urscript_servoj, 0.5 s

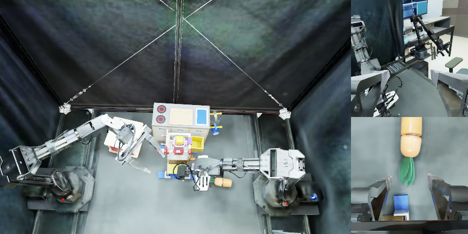R joints -10 14 20 -2 71 -4, 56 -156 62, -1 -27 -96, -100 6 0, 56. L joints 33 -15 18 -82 70 96, 25 67 407, -61 -78 -15, -78 62 -10, 61. Camera -214 14 1245, 44 -1 -90, 2 -100 2
servoj([-0.1695, 0.2381, 0.3439, -0.0263, 1.2400, -0.0777]) # right
rq_move(34) # right
servoj([0.5796, -0.2633, 0.3116, -1.4260, 1.2180, 1.6732]) # left
rq_move(15) # left

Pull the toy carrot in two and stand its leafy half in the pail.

servoj([-0.1701, 0.2506, 0.3660, -0.0185, 1.1977, -0.0560]) # right
rq_move(31) # right
servoj([0.5691, -0.2794, 0.2985, -1.4328, 1.2172, 1.6697]) # left
rq_move(14) # left
